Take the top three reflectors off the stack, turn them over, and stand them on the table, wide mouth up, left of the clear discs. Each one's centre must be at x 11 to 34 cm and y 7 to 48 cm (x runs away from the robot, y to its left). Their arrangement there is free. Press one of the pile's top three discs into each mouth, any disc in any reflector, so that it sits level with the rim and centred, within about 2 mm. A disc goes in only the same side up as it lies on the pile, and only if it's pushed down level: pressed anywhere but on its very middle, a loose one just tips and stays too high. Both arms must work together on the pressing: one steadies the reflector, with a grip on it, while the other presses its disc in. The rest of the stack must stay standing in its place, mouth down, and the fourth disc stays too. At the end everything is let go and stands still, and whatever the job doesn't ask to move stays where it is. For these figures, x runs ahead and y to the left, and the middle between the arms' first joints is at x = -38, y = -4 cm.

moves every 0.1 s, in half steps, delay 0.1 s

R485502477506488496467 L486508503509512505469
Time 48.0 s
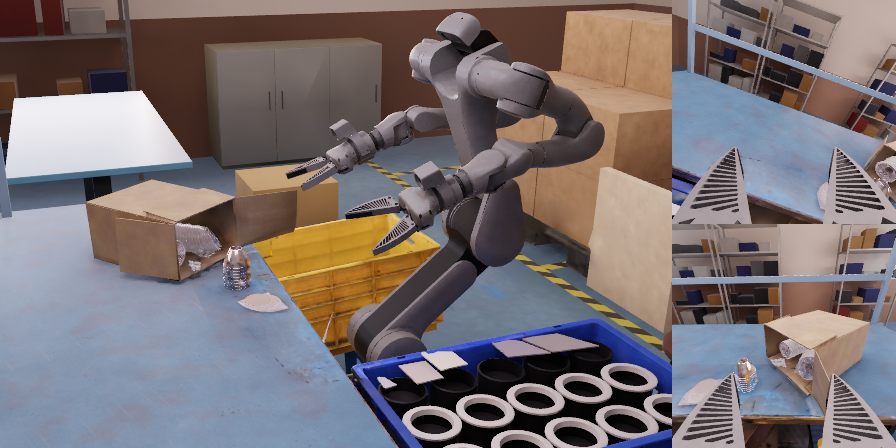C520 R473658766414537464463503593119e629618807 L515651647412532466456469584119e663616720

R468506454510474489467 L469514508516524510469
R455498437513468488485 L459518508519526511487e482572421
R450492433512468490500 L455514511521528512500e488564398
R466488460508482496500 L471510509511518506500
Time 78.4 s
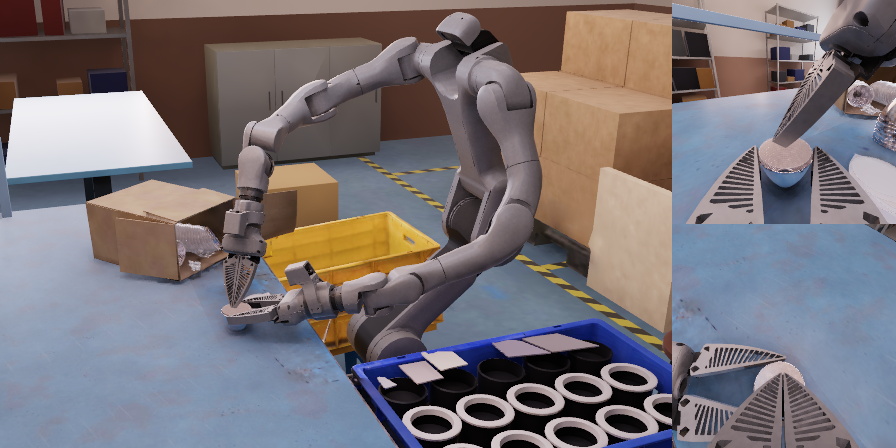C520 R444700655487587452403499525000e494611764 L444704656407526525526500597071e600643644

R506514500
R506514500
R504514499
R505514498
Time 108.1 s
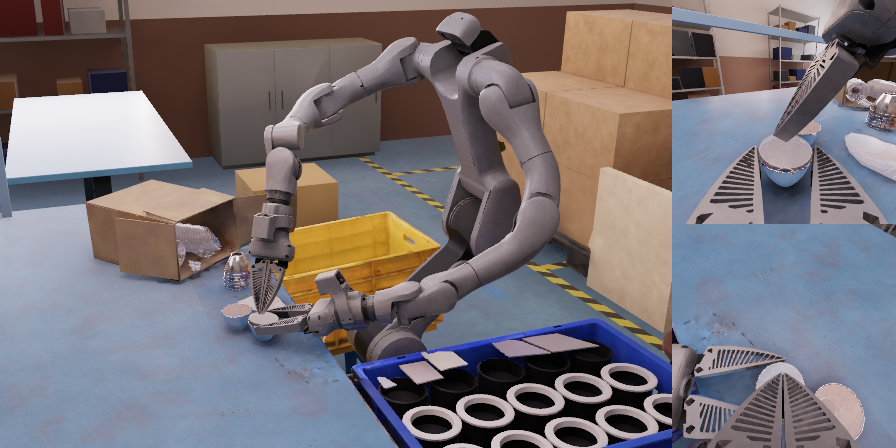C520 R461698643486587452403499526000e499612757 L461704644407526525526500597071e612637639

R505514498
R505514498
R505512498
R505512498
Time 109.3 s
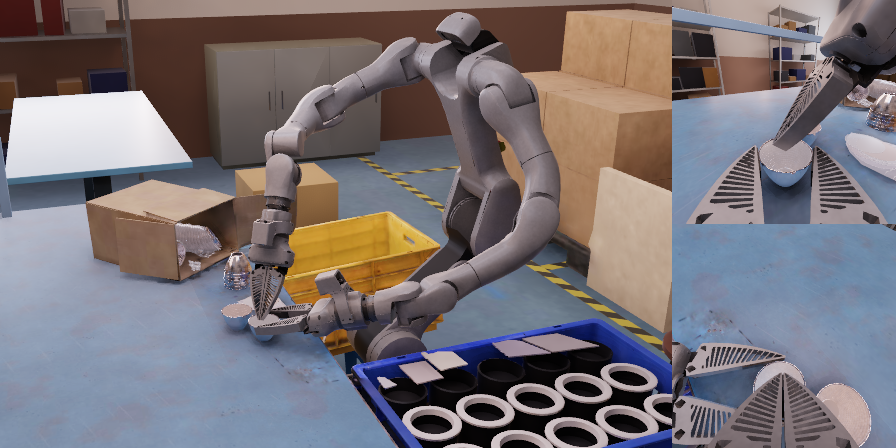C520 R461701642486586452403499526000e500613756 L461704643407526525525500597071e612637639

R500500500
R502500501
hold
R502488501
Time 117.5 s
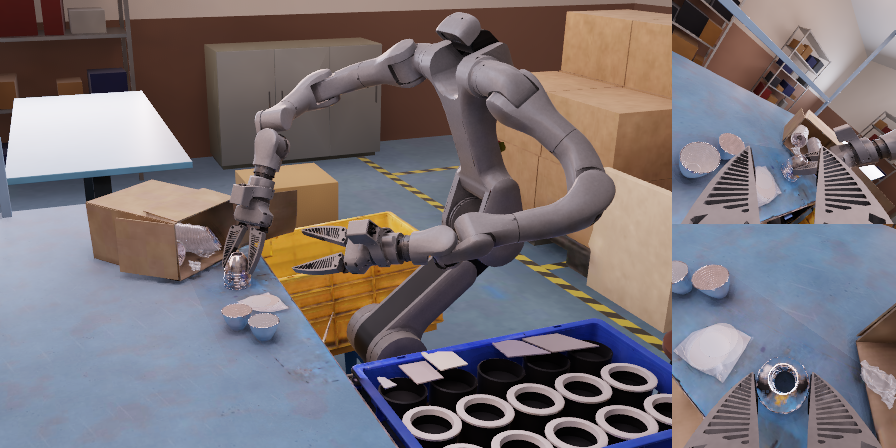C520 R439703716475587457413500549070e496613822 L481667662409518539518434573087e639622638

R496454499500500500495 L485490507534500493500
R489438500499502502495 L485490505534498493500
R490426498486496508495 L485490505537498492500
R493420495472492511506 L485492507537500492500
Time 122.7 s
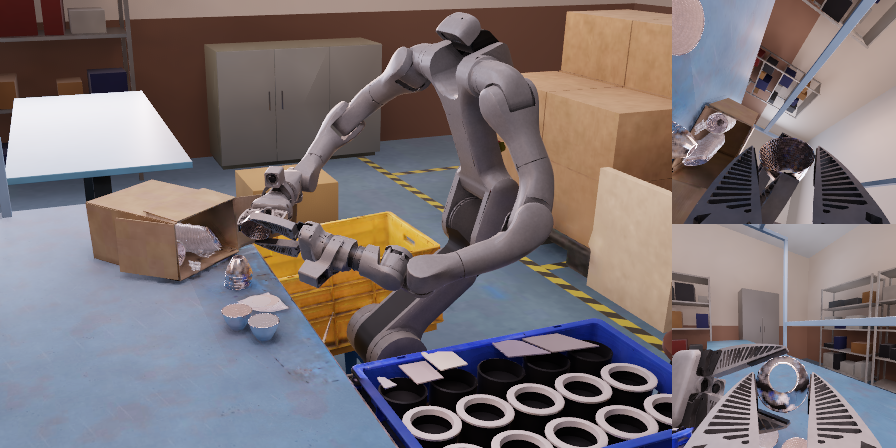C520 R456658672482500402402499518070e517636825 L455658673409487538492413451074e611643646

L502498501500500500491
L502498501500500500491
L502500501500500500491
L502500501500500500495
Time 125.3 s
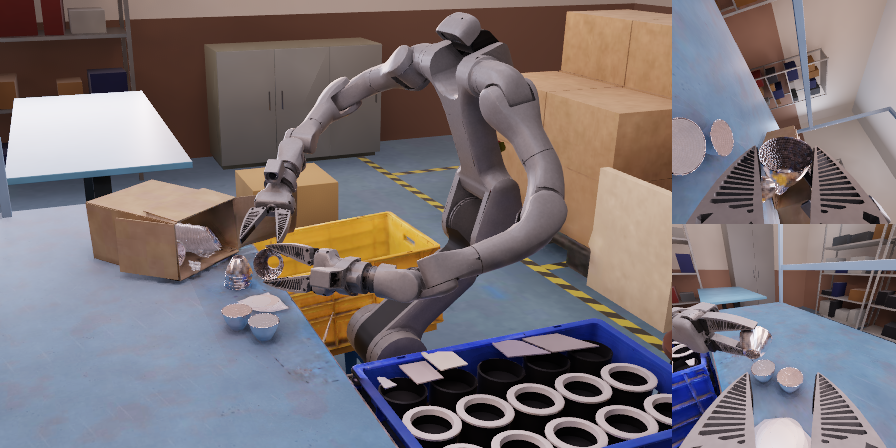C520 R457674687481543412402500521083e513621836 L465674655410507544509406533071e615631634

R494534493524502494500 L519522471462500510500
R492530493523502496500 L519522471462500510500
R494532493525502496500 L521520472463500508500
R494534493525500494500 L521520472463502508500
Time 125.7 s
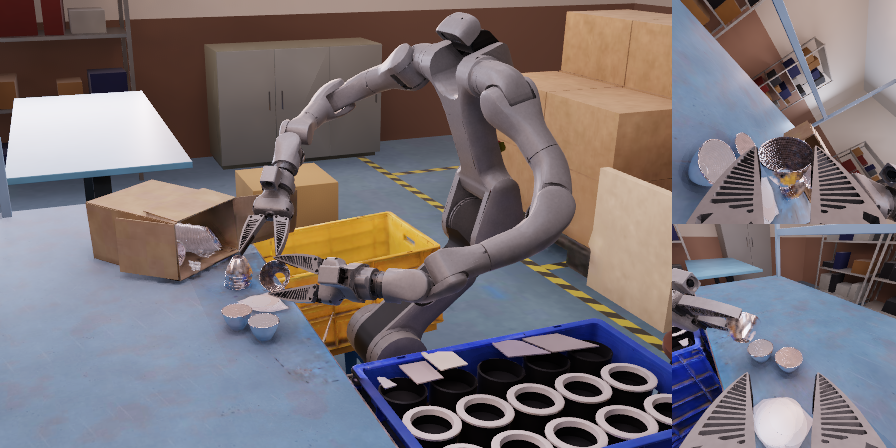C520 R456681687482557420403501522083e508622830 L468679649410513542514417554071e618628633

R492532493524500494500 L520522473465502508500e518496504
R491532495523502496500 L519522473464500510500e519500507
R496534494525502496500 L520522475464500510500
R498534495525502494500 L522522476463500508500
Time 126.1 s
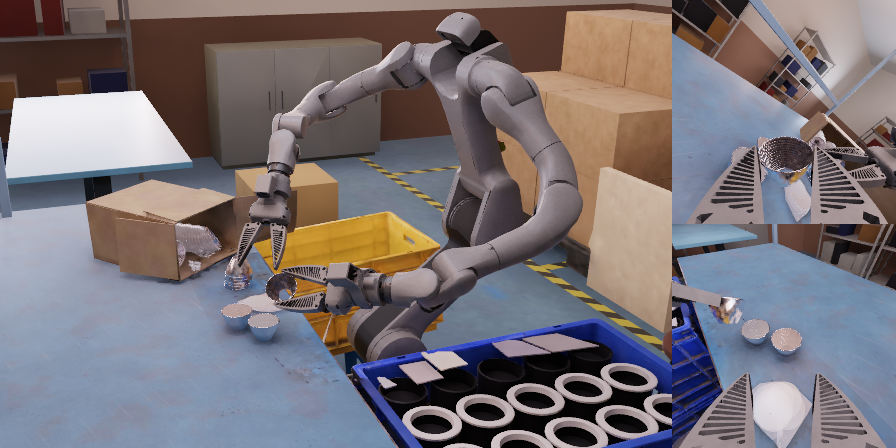C520 R455689687484570431403500524083e501622820 L472683643409518538519436574071e622627633

R496532492525500494500 L520522475463500508500
R496532494523500496500 L520522473463502508500
R498530495523502496500e481500423 L520524473465502508500
R501540496518502496500e490504439 L519528477465500508500
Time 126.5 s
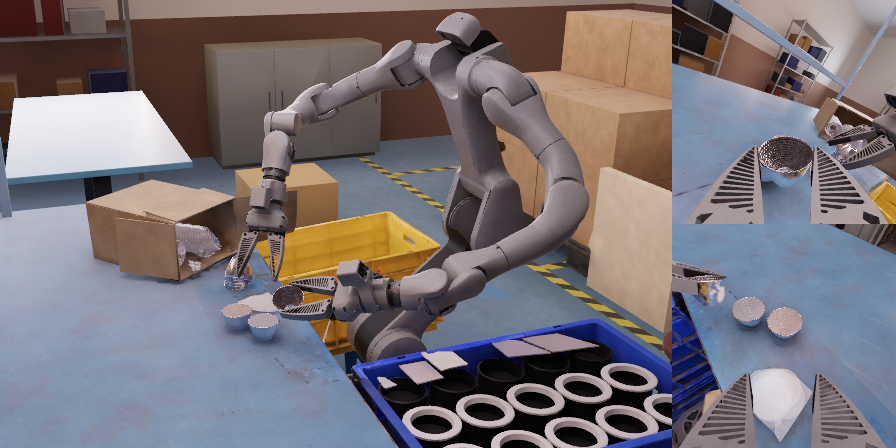C520 R454696687486582445403500525083e496621807 L476688638409523534522459588071e625625633

R503542492512500496500 L516530480465500508500
R499528497507500498500 L509518486479500505500
R499506497 L507520488479500505500
L508528490472500507500
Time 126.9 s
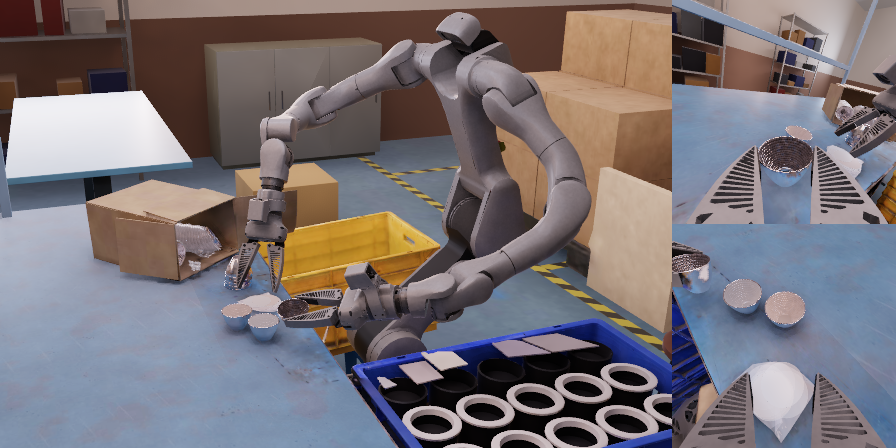C520 R454703686487586451403500525083e495622799 L479693635408525529525480595071e626626634

L505522491478500507500e502516513
L502516494488500504500
Re492488505 L501516498492500504500
Re492486505 L499514497493500502500
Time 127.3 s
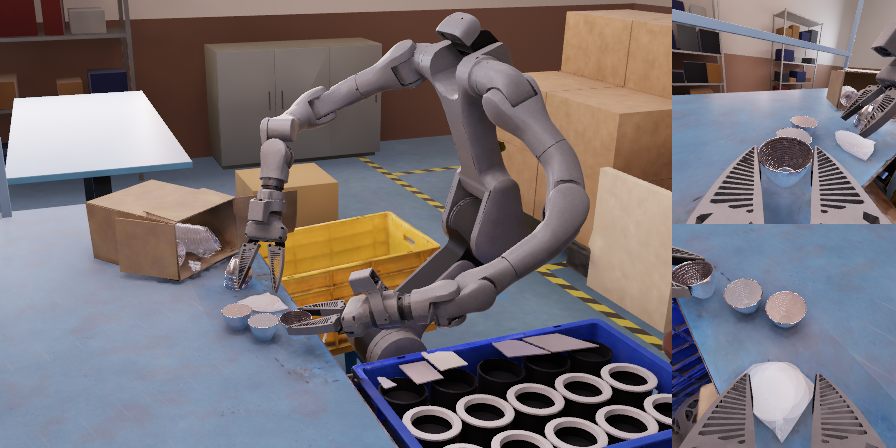C520 R455703686488587452403500525083e495622799 L480698634407526526525493597071e626628636

R490494498 L499510497495500502500
L499508497495500502500
L500510500495500502500
L498510499
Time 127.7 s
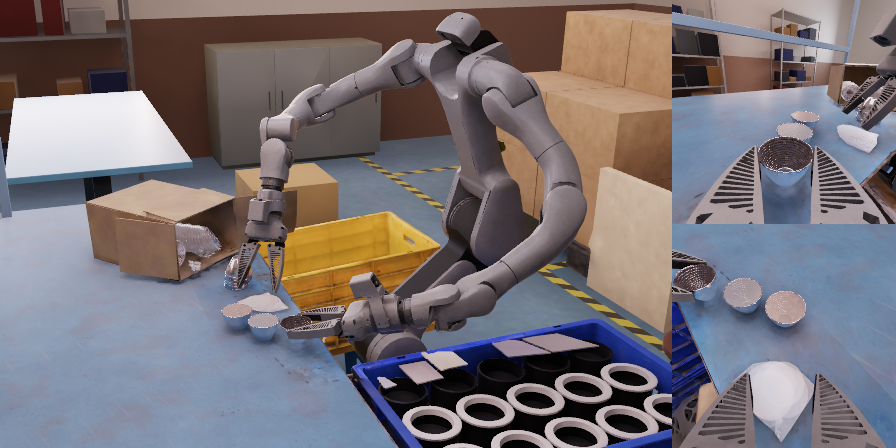C520 R454703686487587452403500525083e494621799 L480701633407526525526497597071e625630636

L499510497495500502500
L498504499
hold
hold
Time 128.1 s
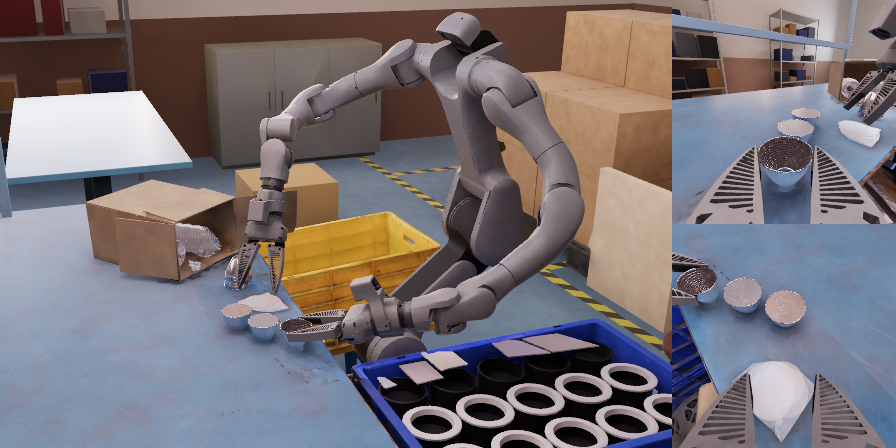C520 R454703686487587452403500525083e494620799 L480702633407526525526500597071e624631637

hold
R501504498
R499508497 L500502500
R499510496
R502510494
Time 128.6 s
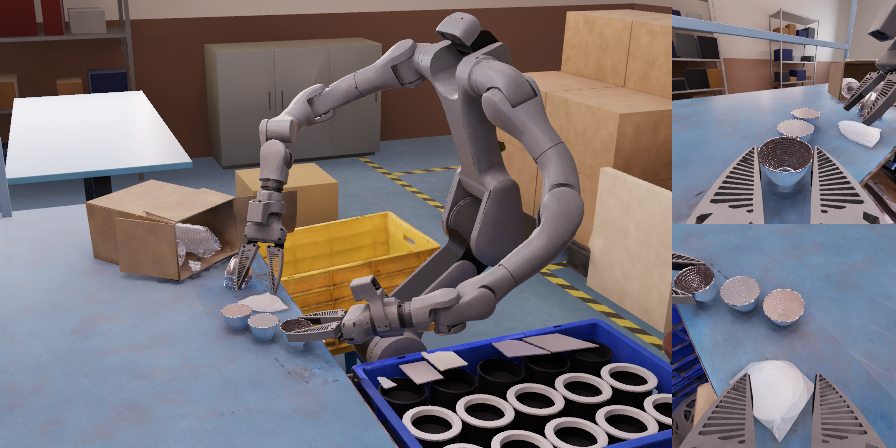C520 R453704686487587452403500526083e494621799 L480702633407526525526500597071e624631637

R504512495 L500502500
R506512496
R508514495 L500504500
R508516495 L500504500
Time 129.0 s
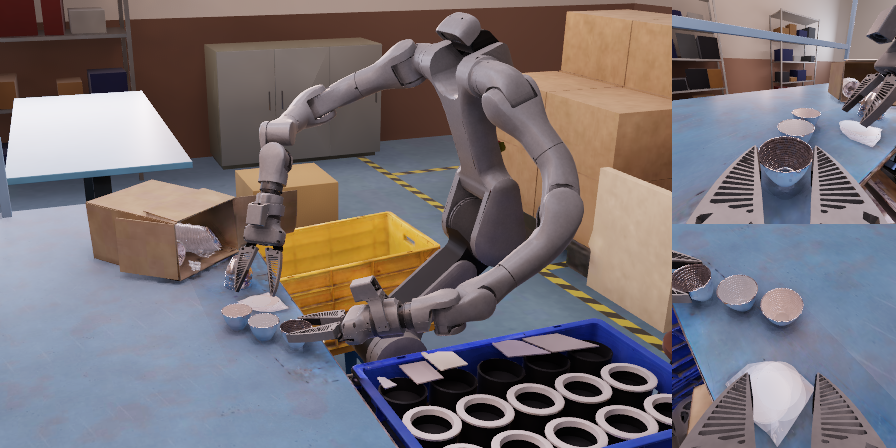C520 R453706686486586452403499526083e494621799 L480703633407526524525500597071e623631637

R508514496
R506514496 L500502500
R507516494 L499504502
R508514495 L499504502
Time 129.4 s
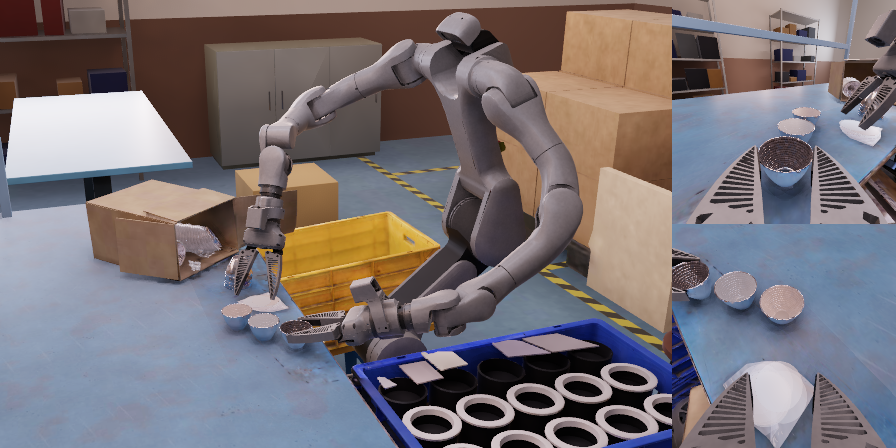C520 R453708685486587452403499526083e494622798 L480703633407526525525500597071e623632637

R508508496 L500504500
R507506498
R507504498 L500504500
R507504498 L500504500
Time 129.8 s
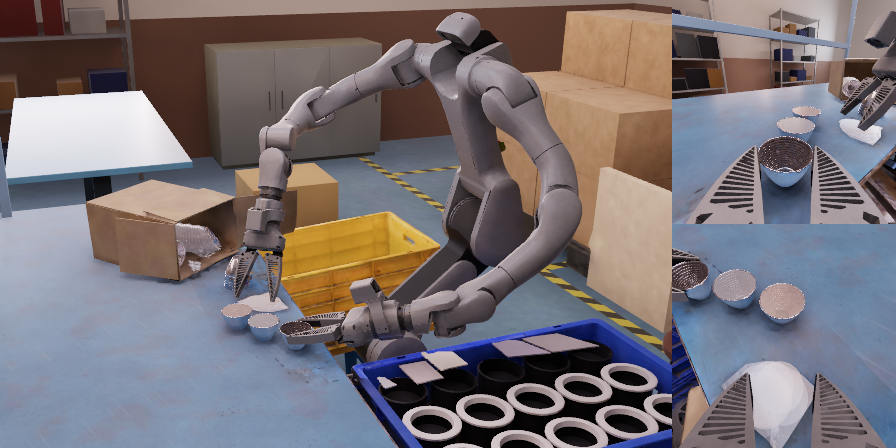C520 R453709685486586452403499526083e494622798 L480704633407526525525500597071e623632637

R507504498 L500504500
R507502498 L500504500
R504502499 L502506501
L502508501
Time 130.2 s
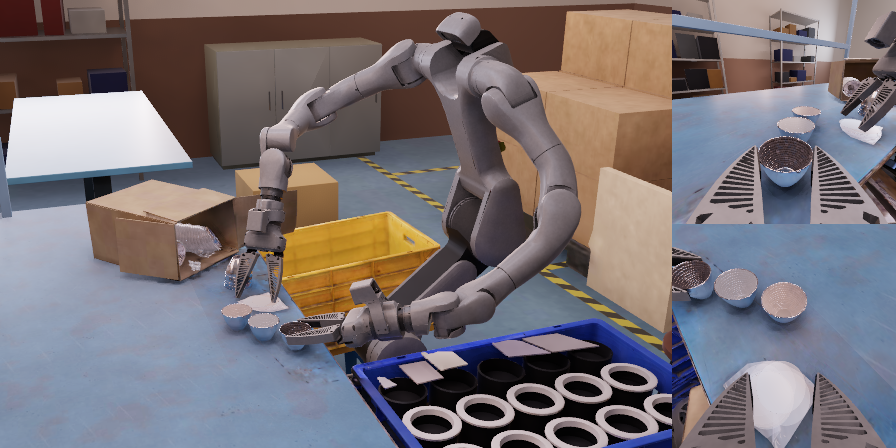C520 R453709685487587452403500526083e495622798 L480704633406525525525501597071e622632638

L502508501
L500500500
hold
hold
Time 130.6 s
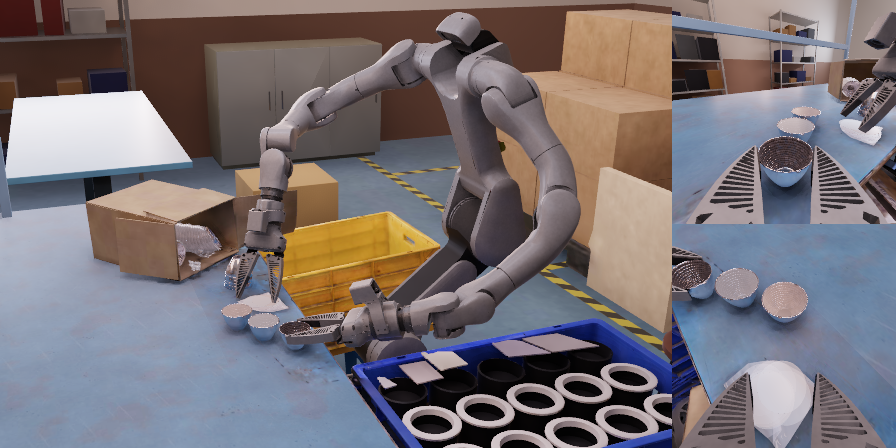C520 R453709685487587452403500525083e495622798 L479704634406525525526501597071e622632638

L501504496
L501504496
hold
hold
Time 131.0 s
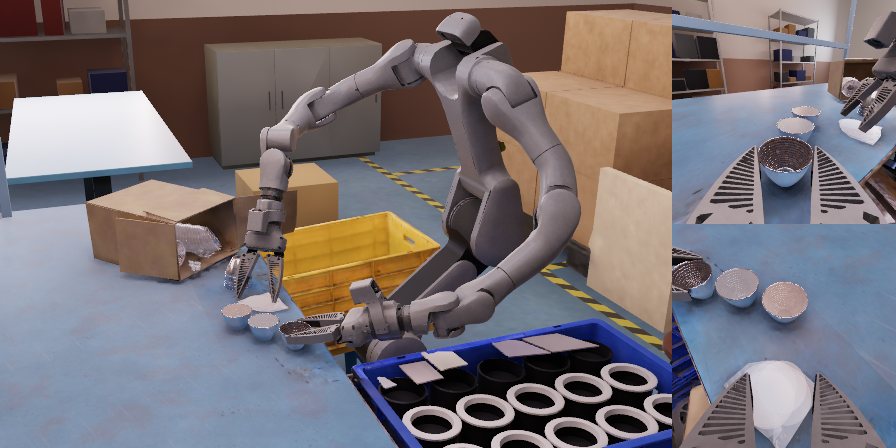C520 R454709685487587452403500525083e495622798 L479704633407525525526501597071e622632637

hold
R500500500500500500493
R500500500500500500493
R500500500500500500486
R500500500500500500486
R500500500500500500486
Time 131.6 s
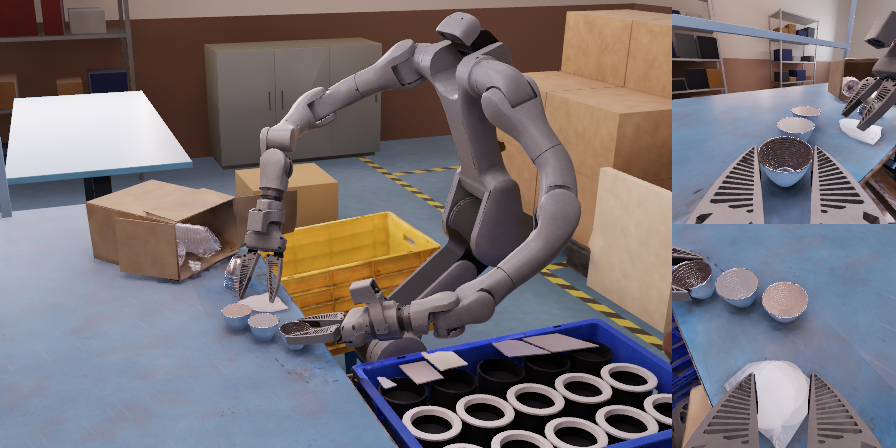C520 R454709685487587452403500525067e495622798 L479704633407526525526501597071e622632637

R500500500500500500486
R500500500500500500489
R499500502500500500493
R497500501500500500494
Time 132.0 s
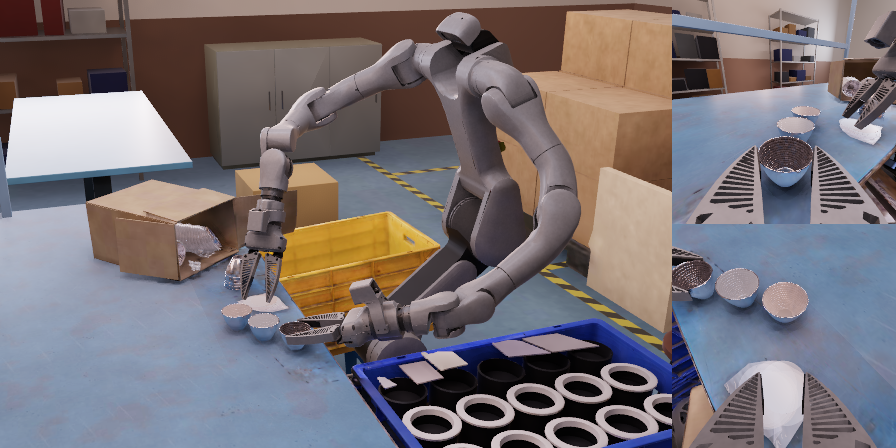C520 R454709685487587452403500525054e495622798 L479704633407526525526501597071e622632637

R498500499500500500494
R497500501500500500494
R497500501500500500504
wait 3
R499472502
R500444500
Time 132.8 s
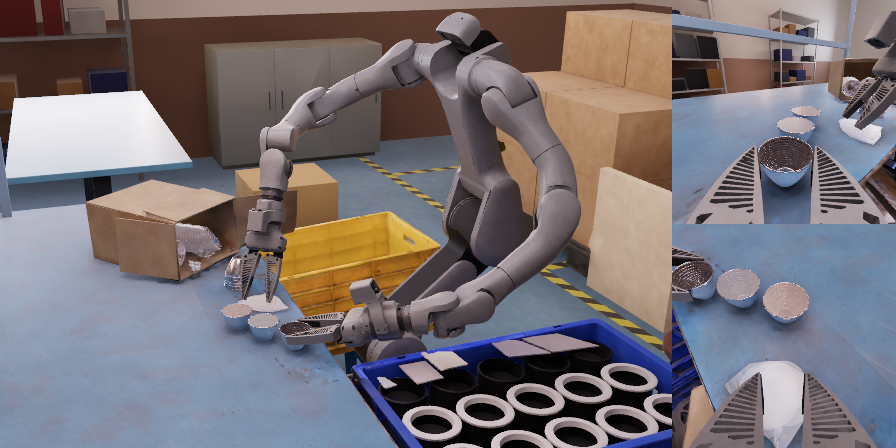C520 R454709684488587451403500525054e494622797 L479704633407526525526501597071e622632637

R504420478
R515416459
R529444438
R534476431
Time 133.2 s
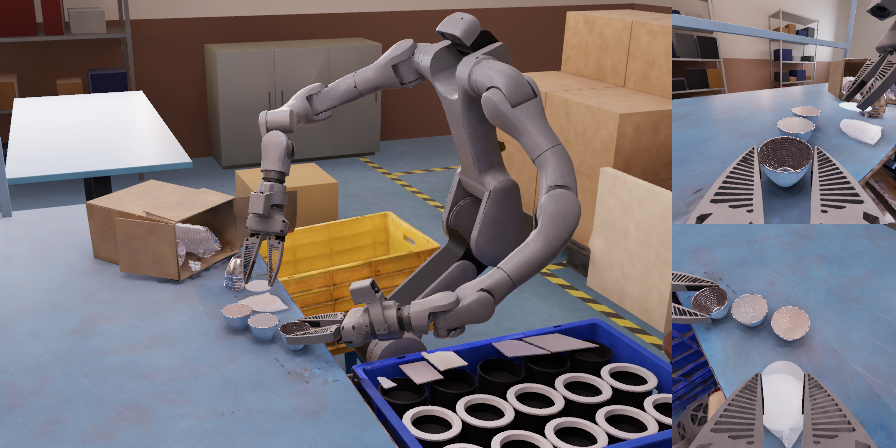C520 R456696680487587452403500526054e492619793 L479704633407526525526501597071e622632637

R534488431
R536488430e500488442
R536490430e500484442
R527484427
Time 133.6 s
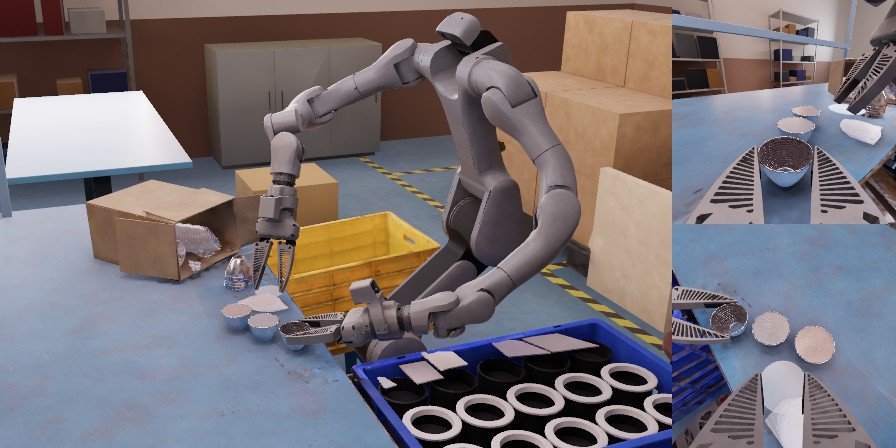C520 R464695667488587452403500525054e493619781 L479704633407526525526501597071e622632637

R531488426
R538492426
R538492426
R538490426
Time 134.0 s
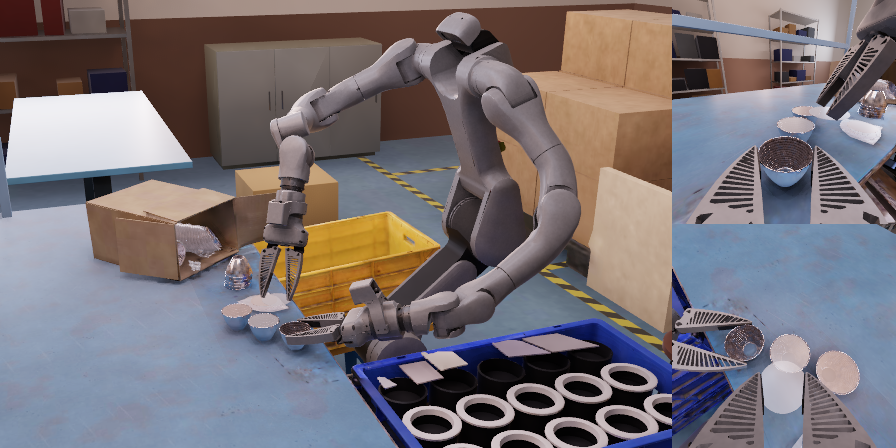C520 R470694652487587452403500525054e496617768 L479704633407526525526501597071e622632637

R536490430e518480440
R532492437e515478448
R517488453
R516498463
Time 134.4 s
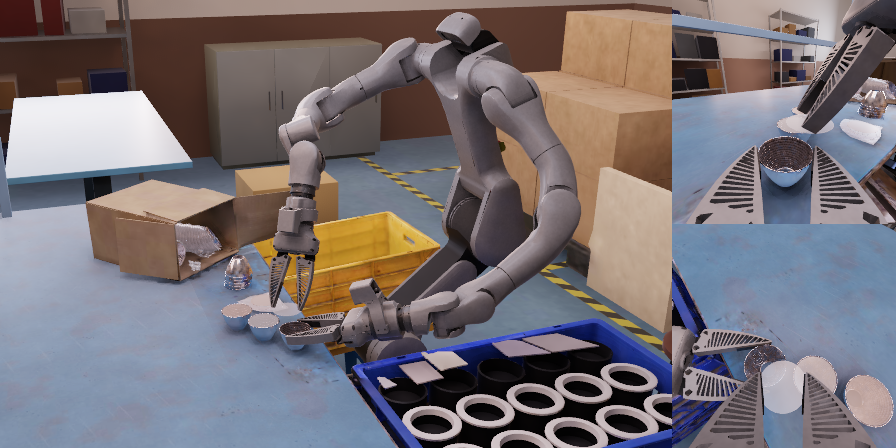C520 R476693641487587452403500525054e500615758 L479704633407526525526501597071e622632637

R513510471
R511510474
R510508478
R509506482
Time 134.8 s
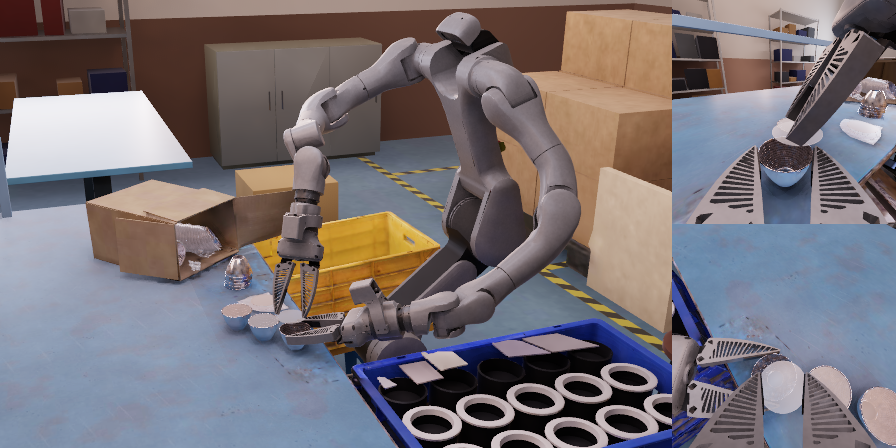C520 R478695637487587452403500525054e503615754 L479704633407526525526501597071e622632637

R507506486
R507504488
R506504489
R506506489
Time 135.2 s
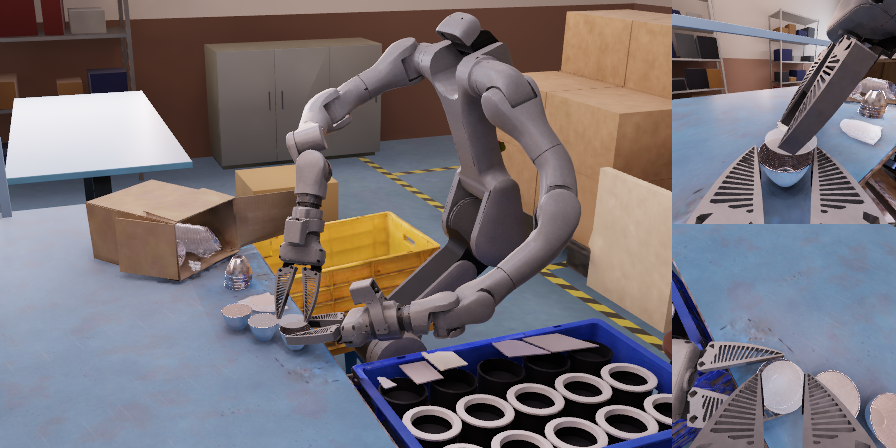C520 R479697634487587452403500525053e504614752 L479704633407526525526501597071e622632637

R506506489
R505504491
R504500495
R501500496
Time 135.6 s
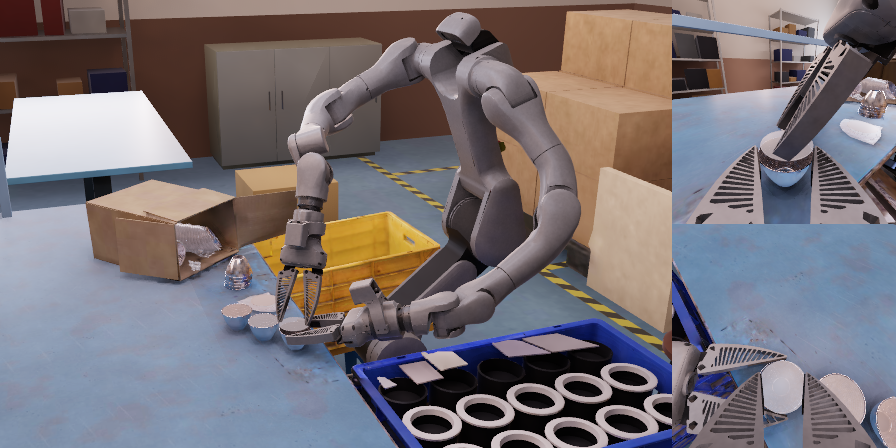C520 R480698633487587452403500525053e505614750 L479704633407526525526501597071e622632637

hold
hold
hold
hold
R501498498500500500519
